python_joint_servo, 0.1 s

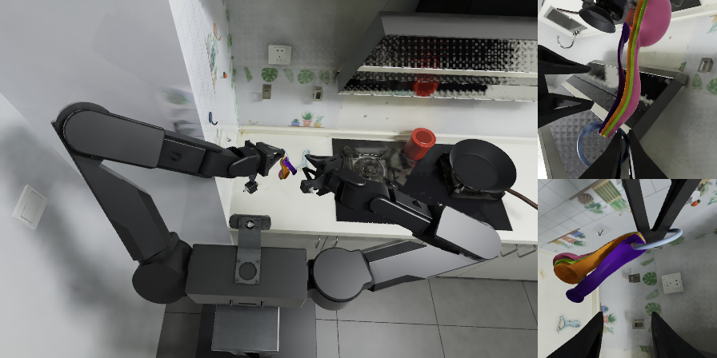R joints -88 72 65 -141 -48 17 40, 321 -141 510, 69 65 -32, 47 -8 88, 40. L joints -33 -162 53 129 -14 -10 -20, 335 -62 534, 50 -77 -39, 70 62 -34, 6. Camera -185 -45 1271, 51 1 -86, 5 -100 1
right.servo_j([-1.537, 1.261, 1.142, -2.465, -0.830, 0.296, 0.706])
right.gripper.move(0.040)
left.servo_j([-0.584, -2.828, 0.933, 2.247, -0.241, -0.171, -0.351])
left.gripper.move(0.006)

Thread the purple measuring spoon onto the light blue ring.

right.servo_j([-1.563, 1.355, 1.108, -2.450, -0.877, 0.370, 0.582])
right.gripper.move(0.053)
left.servo_j([-0.576, -2.831, 0.930, 2.248, -0.233, -0.178, -0.345])
left.gripper.move(0.000)
